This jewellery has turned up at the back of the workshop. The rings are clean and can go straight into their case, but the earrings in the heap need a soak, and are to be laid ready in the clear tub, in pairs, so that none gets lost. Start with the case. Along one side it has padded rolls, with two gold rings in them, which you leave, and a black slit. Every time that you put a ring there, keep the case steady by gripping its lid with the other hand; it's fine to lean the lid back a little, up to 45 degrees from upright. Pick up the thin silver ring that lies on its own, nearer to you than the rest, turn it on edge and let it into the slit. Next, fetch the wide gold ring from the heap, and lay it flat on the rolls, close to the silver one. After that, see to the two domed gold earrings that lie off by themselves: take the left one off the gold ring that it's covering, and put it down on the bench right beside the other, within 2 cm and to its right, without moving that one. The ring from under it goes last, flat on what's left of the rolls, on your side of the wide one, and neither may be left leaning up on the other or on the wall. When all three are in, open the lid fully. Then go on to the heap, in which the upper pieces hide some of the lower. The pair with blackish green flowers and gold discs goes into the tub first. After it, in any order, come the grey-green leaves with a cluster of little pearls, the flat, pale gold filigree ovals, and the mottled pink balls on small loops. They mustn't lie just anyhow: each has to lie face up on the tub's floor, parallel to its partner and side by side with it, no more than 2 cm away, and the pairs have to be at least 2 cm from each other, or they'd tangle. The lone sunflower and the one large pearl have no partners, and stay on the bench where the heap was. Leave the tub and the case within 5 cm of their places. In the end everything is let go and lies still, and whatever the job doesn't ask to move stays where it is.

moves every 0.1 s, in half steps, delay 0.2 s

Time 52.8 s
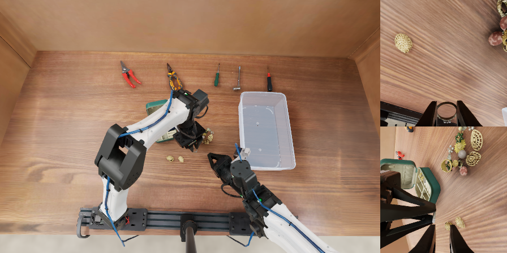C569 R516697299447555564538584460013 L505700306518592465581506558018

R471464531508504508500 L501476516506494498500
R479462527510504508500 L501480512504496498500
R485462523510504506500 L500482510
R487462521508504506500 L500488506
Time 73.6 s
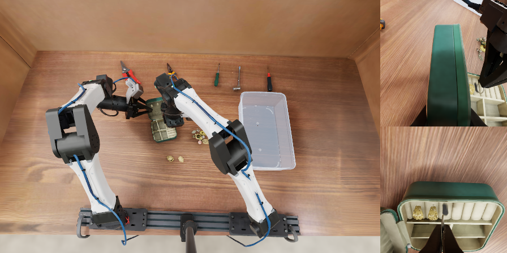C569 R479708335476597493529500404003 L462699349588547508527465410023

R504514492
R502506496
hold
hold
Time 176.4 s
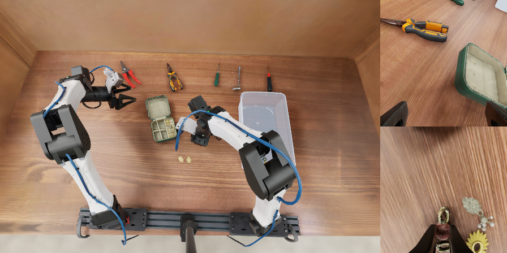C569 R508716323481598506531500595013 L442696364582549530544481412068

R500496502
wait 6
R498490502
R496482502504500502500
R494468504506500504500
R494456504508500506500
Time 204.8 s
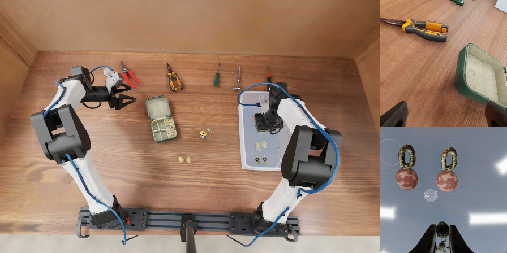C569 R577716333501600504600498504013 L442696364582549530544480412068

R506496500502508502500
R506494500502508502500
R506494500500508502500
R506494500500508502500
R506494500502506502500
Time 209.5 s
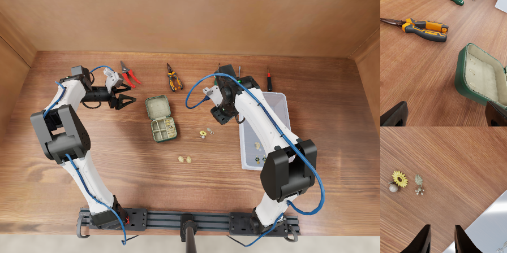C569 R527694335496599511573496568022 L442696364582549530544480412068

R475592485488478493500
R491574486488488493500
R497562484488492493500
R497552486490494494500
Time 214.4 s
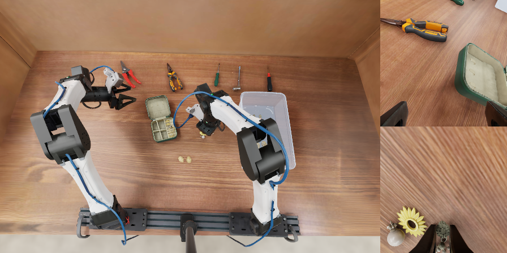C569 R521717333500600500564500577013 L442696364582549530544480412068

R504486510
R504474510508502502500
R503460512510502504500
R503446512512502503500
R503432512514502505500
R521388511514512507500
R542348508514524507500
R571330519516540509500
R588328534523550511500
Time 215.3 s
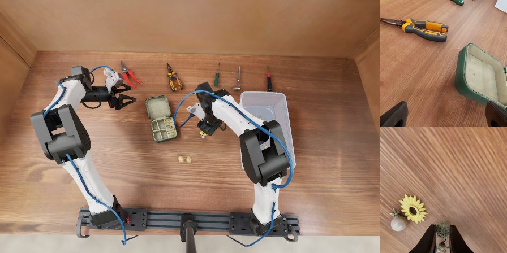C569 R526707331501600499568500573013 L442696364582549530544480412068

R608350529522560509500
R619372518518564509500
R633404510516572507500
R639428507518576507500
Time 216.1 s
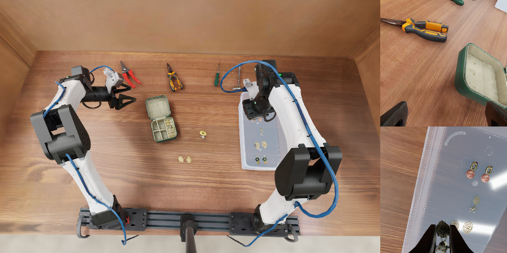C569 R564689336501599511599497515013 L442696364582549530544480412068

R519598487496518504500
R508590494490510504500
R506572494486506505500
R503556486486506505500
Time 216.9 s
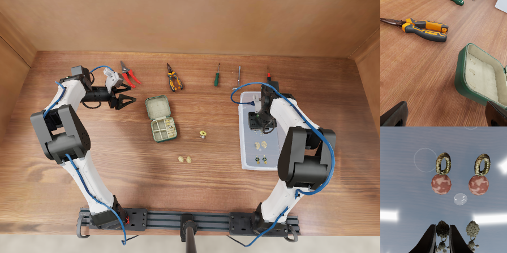C569 R570715334502600504600498501013 L442696364582549530544480412068

R504496498
R504496498
R502496498
R500496498
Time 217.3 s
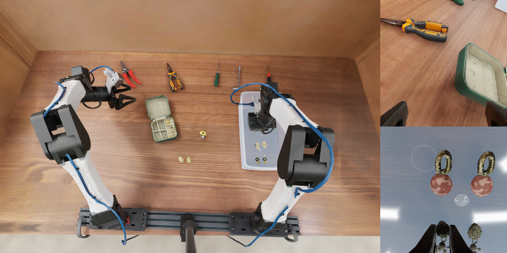C569 R571716334502600504600498500013 L442696364582549530544480412068

R498496498
R498496498
R498496498
R498496500
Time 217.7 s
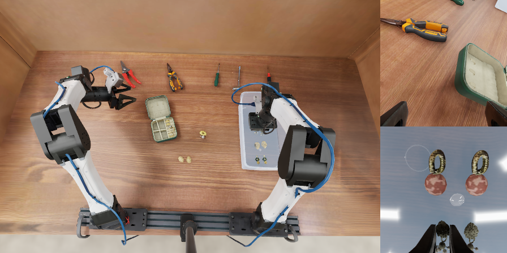C569 R571716334501600504600499499013 L442696364582549530544480412068

R498496500
R500496502
R500496502
R500496502
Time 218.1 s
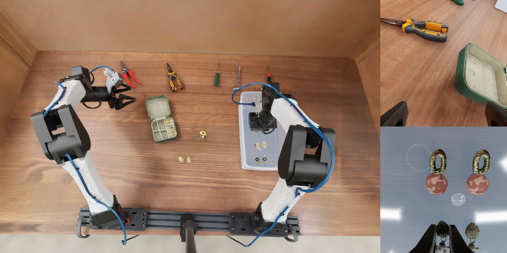C569 R571716334500600504600500499013 L443696364582549530544480412068

R500496502
R500496502
R500496502
R500496502
R500496502
R500496502
R500496502
hold
R500496502
R500496502
hold
R500496502502500500514
R500496502502500500508
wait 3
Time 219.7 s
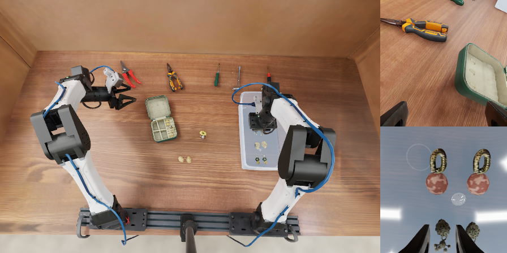C569 R571716334500600504600500499022 L443696364582549530544480412068

hold
hold
R500486500502500498500
R500470500506500498500
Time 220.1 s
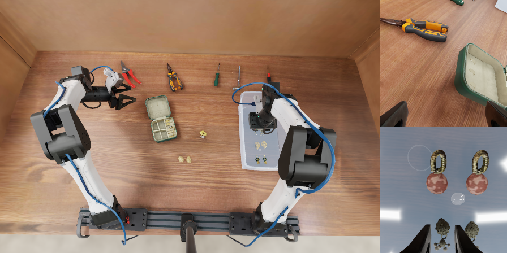C569 R571715334500600504600500499022 L443696364582549530544480412068

R500444502512500497500
R500426502516500497500
R500396500512500497500
R500374502506500498500
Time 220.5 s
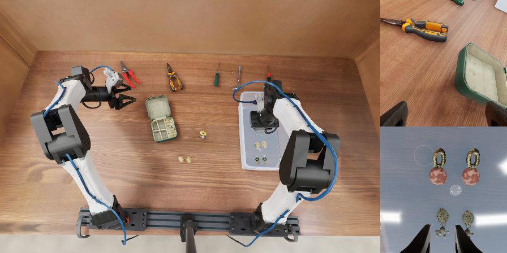C569 R571707333501600509600499499022 L443696364582549530544480412068

R507372518502500498521
R514380531502498498521
R519416529494498498526
R525452527488498499516
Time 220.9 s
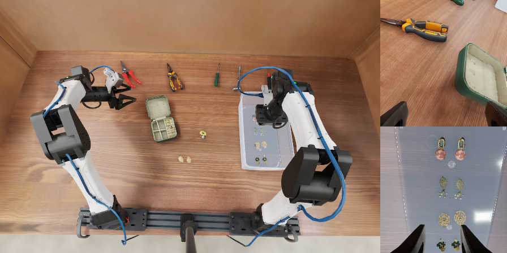C569 R571686331501600506600500499041 L443696364582549530544480412068

R519496525486496499508
R513520519490496498500
R507522516494494498500
R507518514496496500500
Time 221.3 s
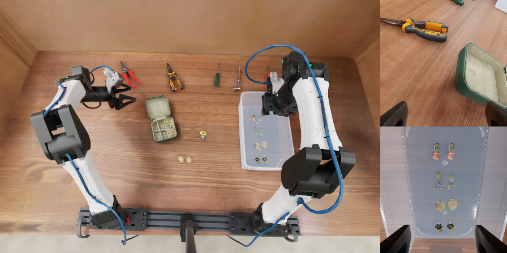C569 R573677333500600503600500498056 L443696364582549530544480412068

R507518514496496500500
R507518514496496498500
R504518510496496498500
R502510506
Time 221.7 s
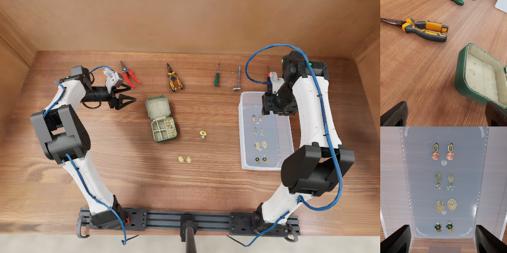C569 R574678334500600502600500498056 L443696364582549530544480412068

R500502504
hold
hold
hold
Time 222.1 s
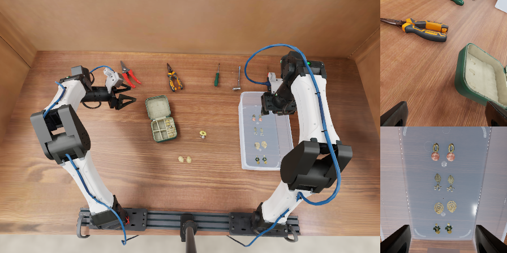C569 R574680334500600500600500500056 L443696364582549530544480412068

hold
hold
hold
hold
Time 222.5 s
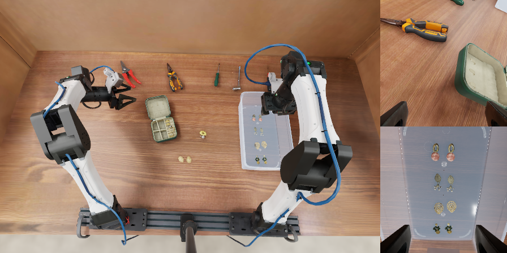C569 R574680334500600500600500500056 L443696364582549530544480412068

hold
hold
hold
hold
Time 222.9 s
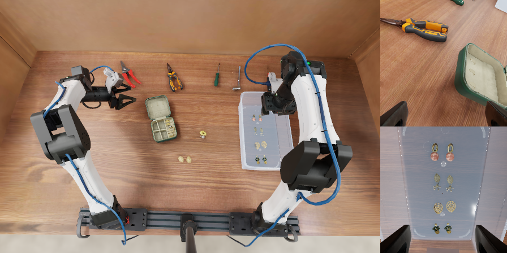C569 R574680334500600500600500500056 L443696364582549530544480412068

hold
hold
hold
hold
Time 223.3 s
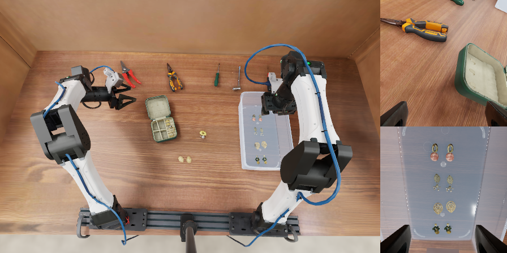C569 R574680334500600500600500500056 L443696364582549530544480412068

done
